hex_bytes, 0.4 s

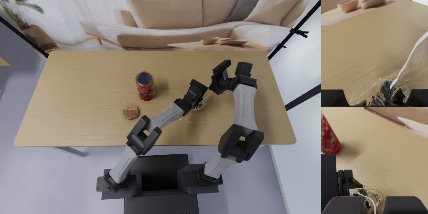R 274 731 454, -50 66 56, 76 2 65, 3. L 208 851 462, 47 52 71, 82 4 -57, 34. Camera 905, 1 91 42, 100 -1 0

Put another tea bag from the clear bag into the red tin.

800800800800800800FC480180180781580080BBE9
